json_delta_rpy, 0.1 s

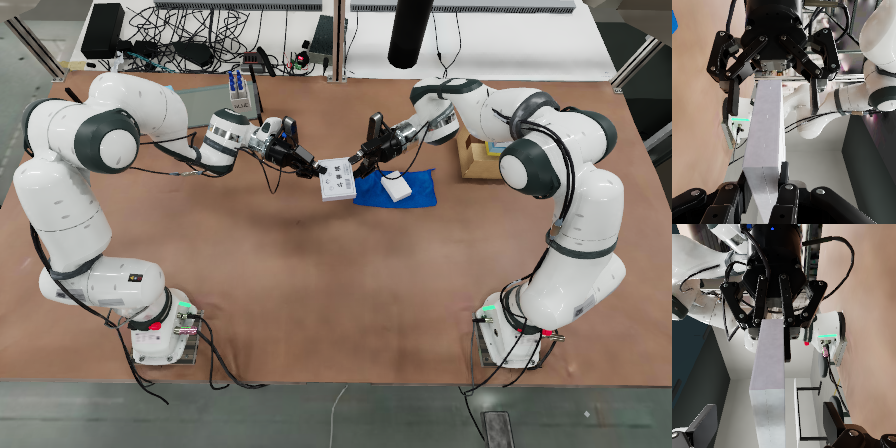R 360 -26 262, -59 81 0, -1 0 -100, 88. L 353 50 261, -47 -89 0, 0 0 100, 25. Camera -204 25 1159, 40 -2 -91, 1 -100 2

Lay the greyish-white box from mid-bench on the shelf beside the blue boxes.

{"right": {"position": {"x": 7.3, "y": -10.3, "z": -0.3}, "rotation": {"roll": -0.4, "pitch": -0.4, "yaw": 0.0}, "grip": 1.00}, "left": {"grip": 0.00}}
